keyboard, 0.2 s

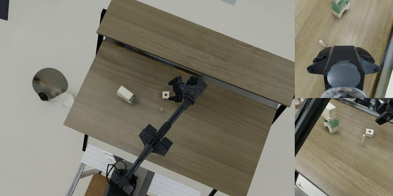R 97 1237 253, -56 83 1, -1 -1 100, 50. Camera 1330, 0 98 18, 100 0 0

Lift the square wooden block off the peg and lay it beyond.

esc
